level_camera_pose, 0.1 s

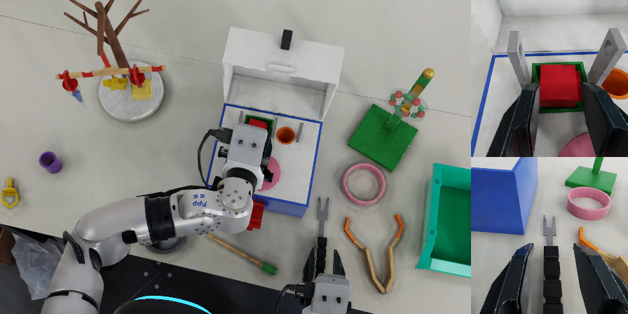R 143 889 121, 11 28 95, 99 -1 -12, 32. L 33 851 315, 23 46 86, 97 -1 -26, 32. Camera 946, 0 95 31, 100 0 0
R536722280511528595599499488032 L508713329523546586597499474032

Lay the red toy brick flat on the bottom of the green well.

L508713329523546586597500475045
